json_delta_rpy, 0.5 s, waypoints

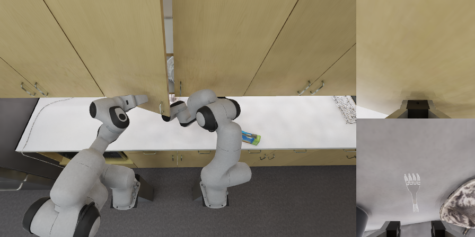R 565 -68 79, 66 -32 -68, 45 89 2, 32. L 385 154 444, 57 -56 -59, -16 -79 59, 0. Camera -160 -46 1230, 48 -1 -88, -1 -100 1

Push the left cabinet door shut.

{"right": {"position": {"x": -0.3, "y": -2.2, "z": -1.0}, "rotation": {"roll": 0.1, "pitch": 0.1, "yaw": -0.2}}, "left": {"position": {"x": 69.7, "y": -22.8, "z": -6.0}, "rotation": {"roll": 8.8, "pitch": -6.3, "yaw": 3.2}}}
